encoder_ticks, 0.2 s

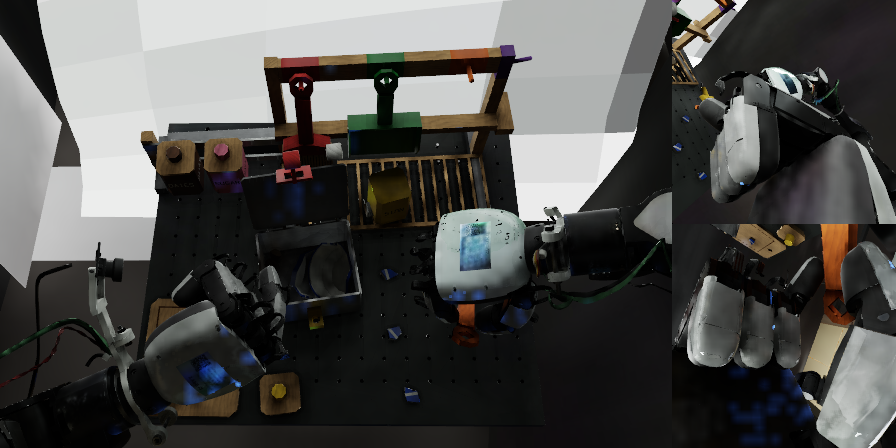R joints -6 -49 67 -108 58 32, 358 -150 147, -69 20 -70, -26 -96 -2, 16, tips 52 99 72, 53 58 77, 28 80 14, 41 79 -2, 54 79 -14. L joints 44 -39 38 31 -61 105, 384 85 215, 50 -44 -74, 1 -86 51, 36, tips 39 -104 75, 39 -43 77, 23 -73 15, 37 -72 0, 53 -72 -12. Camera 147 -12 851, 43 0 -90, -4 -100 -2
1980,1490,2807,823,2704,2410,16,52,99,72,53,58,77,28,80,14,41,79,-2,54,79,-14,2545,1605,2479,2396,1355,3246,36,39,-104,75,39,-43,77,23,-73,15,37,-72,0,53,-72,-12

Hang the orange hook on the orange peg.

2022,1452,2866,790,2734,2526,0,52,99,72,53,58,77,28,80,14,41,79,-2,54,79,-14,2542,1528,2472,2383,1376,3381,34,39,-105,75,39,-42,77,23,-73,15,37,-72,0,53,-72,-12
